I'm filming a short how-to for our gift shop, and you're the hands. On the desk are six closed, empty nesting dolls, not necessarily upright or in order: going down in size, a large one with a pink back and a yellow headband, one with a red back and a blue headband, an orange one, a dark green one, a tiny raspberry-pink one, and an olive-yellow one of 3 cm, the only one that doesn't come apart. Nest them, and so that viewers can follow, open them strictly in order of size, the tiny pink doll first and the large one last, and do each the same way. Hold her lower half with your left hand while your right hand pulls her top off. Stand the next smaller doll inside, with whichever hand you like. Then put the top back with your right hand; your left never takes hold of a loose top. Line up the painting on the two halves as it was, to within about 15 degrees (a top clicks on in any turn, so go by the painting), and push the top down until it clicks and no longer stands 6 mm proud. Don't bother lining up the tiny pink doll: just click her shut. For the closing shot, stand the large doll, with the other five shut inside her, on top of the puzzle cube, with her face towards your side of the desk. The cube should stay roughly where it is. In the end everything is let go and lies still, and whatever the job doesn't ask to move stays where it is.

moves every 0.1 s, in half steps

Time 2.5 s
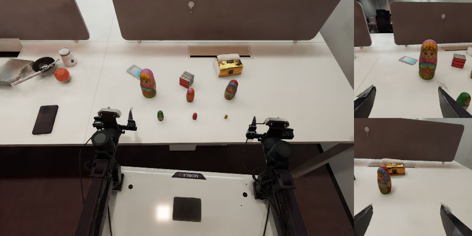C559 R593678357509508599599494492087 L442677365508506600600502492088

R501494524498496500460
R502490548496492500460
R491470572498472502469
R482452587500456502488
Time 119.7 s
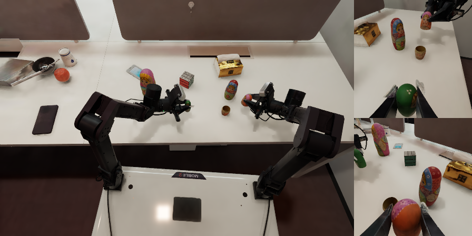C559 R581687388422527557559502581034 L519690382591532528529500404026

L629486514498514502490
L629488512498516502490
L629488512498516500490
L627492512498518502490
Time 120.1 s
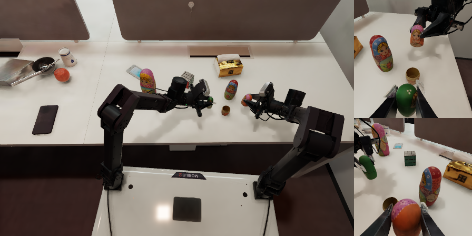C559 R581687388422527557559502581034 L545687385593532517518500402026

L627494510498520502490
L604508505498522502490
L582520500498524502490
L542530496498518502490
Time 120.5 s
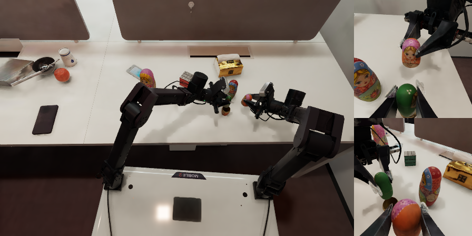C559 R581687388422527557559502581034 L563690387594533505506498400026

L516530495500512500490
L504514494502506500490
L504498498
L502488500
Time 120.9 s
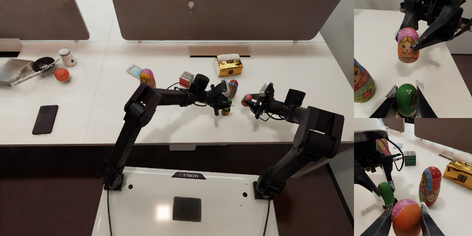C559 R581687388422527557559502581034 L564694387594534502503498400026

L502488500
L502488500
L502488500
L502488500
L502490498
L502492498
L502492498
L502492498
L502494498
L502494498
L502494498
L500494498
L500496498
L500496498
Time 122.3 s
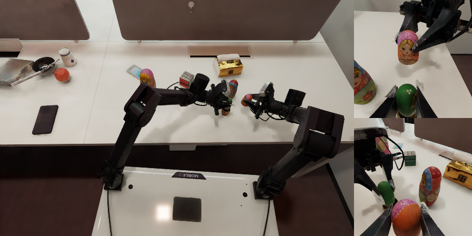C559 R581687388422527557559502581034 L564693387594534502503499400026

hold
hold
hold
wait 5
L502510500
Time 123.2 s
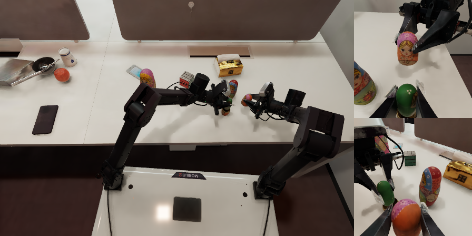C559 R581687388422527557559502581034 L564693387594533502503499400026

L502518502
L502536502
L500554502
L498560500
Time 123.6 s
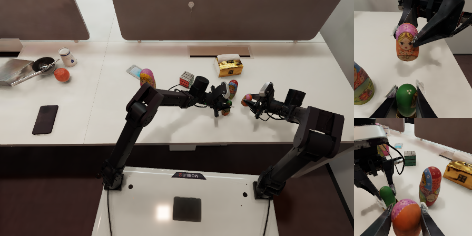C559 R581687388422527557559502581034 L565696387594533502502500400026

L498552502
L498538504
L498530504
L498520502
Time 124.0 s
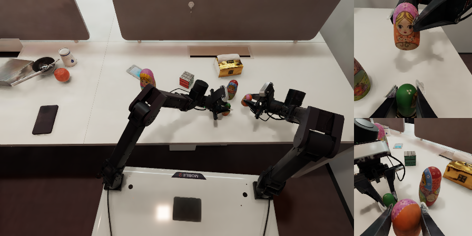C559 R581687388422527557559502581034 L565703387594533502502500400026

L498516502
L498514502
L498514502
L498512502
L498512502
L498512502
L498512502
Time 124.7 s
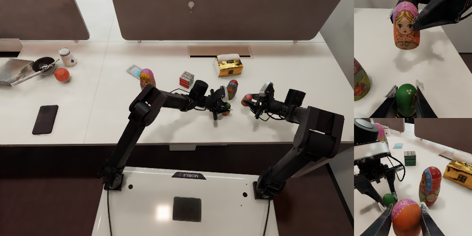C559 R581687388422527557559502581034 L565703387594533502502500400026

L498514502
L498510502
L498504502
hold
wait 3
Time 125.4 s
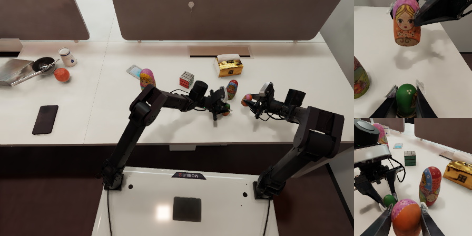C559 R581687388422527557559502581034 L565704387594533502502499400026

R482500499 L500502500500500500540
R464498498 L500502500500500500540
R436498499 L500502500500500500531
R420498500 L500502500500500500511
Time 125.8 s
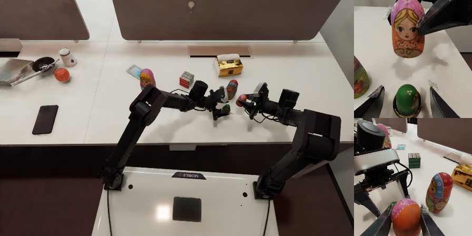C559 R572686387421527555558501582034 L565704387594533502502499400065

R424500502 L492504500500500498500
R438502503 L484506499500500496500
R468510506500506500490 L488522499500500494500
R488518505 L498532498500500494500
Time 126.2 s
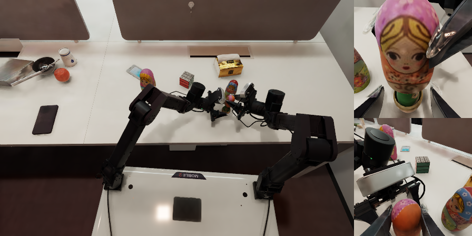C559 R561687387421527555557501582034 L563706387595531502502500400065

R500516504 L506536498
R502510502 L508536498498500496500
R502504504 L510518500
R502504504 L512506499
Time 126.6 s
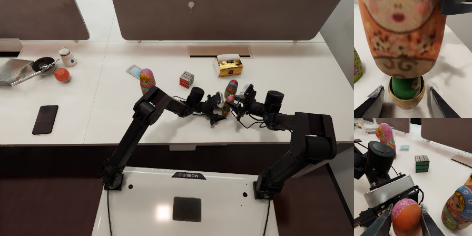C559 R561688387422527556558501581034 L564713387596529502502499400065

R502504504 L512496499
R502504504 L508496498
R502504504 L504500498
R500504502
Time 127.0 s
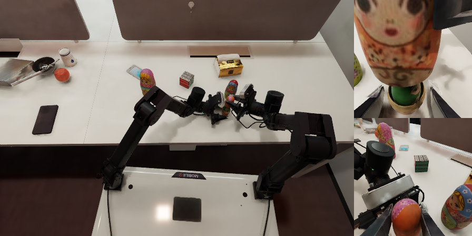C559 R561688387422527556559501581034 L564713387596529502502500400065

hold
hold
hold
hold
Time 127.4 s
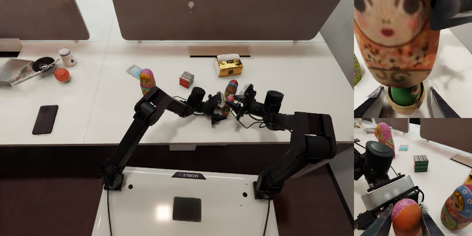C559 R561689387422527557559501581034 L565713386596529502502499400065

hold
hold
hold
R502508500502500504490 L500500502500500500460
R502514500504500506490 L500500502500500500460
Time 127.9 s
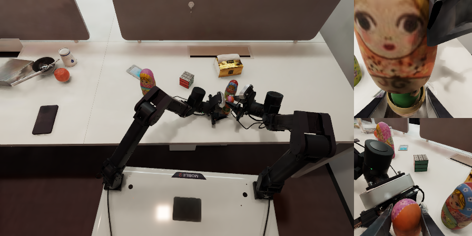C559 R561690387422526557559501580034 L565713386596528501502499400045

R504524498507500512490 L500500500500500502471
R504526496511500514490 L498500500500500502487
R504520496511500512490 L498502500500500502488
R504506498512498509490 L498502500500500502488
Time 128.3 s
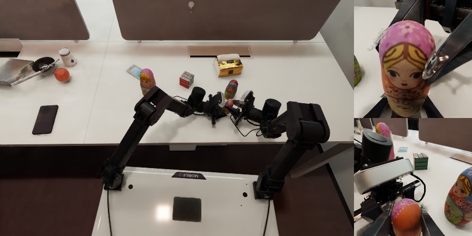C559 R562696387421519559560502580034 L565713387596528501502499400036

R504498500508498506490
R502496500
R500496500
hold
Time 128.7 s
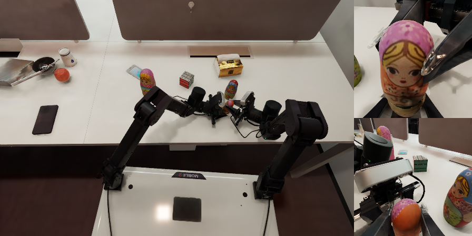C559 R562696387421516559560501580034 L565713387596528501502499400036

hold
R502502496
R504508494
R504512494
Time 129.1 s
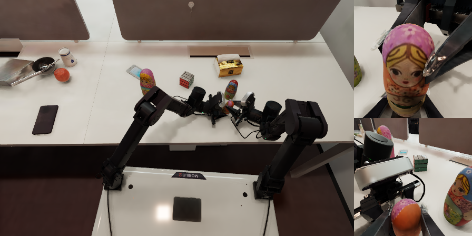C559 R563697386421516559560502580034 L565713386596529501502499400036

R502512496
R500510496
R502510496
R502508496
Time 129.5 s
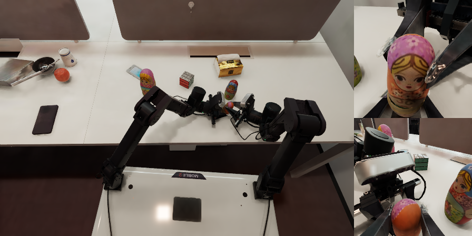C559 R563698386420515559559501580034 L565713386596529501502499400036

R502508496
R502508498
R502508498
R502508498
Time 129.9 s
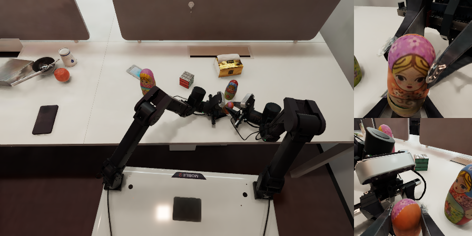C559 R563698386420515559559500581034 L565713386596529501502499400036

R502508498
R502508498
R502508498
R502508498
R502508498
R502508498
R502508498
R502508498
R502508498
R502506498
R502506498
R500508500
R498508500
R498508502
R496506500
R494506502
R496506502
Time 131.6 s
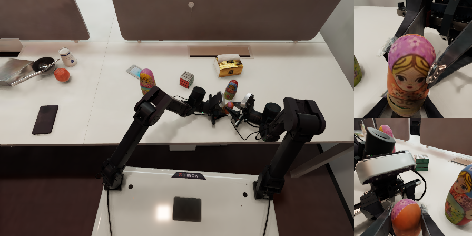C559 R563698386420514558559500581034 L565713386596529501502499400036

R496508504
R494508504
R494506506
R494506504
